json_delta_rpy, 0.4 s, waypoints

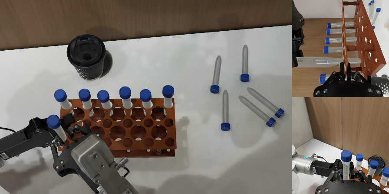R 476 152 280, 81 58 -13, 58 -81 1, 13. L 527 150 199, 35 -94 0, 0 1 -100, 4. Camera 208 35 970, 42 -4 -91, -10 -100 0

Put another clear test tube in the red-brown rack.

{"right": {"position": {"x": -0.9, "y": -1.2, "z": -34.1}, "rotation": {"roll": -0.1, "pitch": 0.1, "yaw": 0.0}, "grip": 0.00}, "left": {"position": {"x": 0.0, "y": 0.1, "z": -0.3}, "rotation": {"roll": 0.1, "pitch": 0.0, "yaw": 0.0}, "grip": 0.00}}
